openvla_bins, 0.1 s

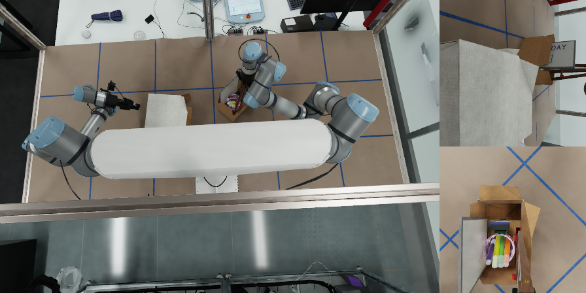R 137 -326 1363, 0 23 97, 73 67 -15, 14. L -475 -229 1484, 89 16 43, 46 -16 -88, 37. Camera 1645, -1 -22 -98

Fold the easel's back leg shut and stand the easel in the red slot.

128 131 140 128 128 128 0 128 128 128 128 128 128 106
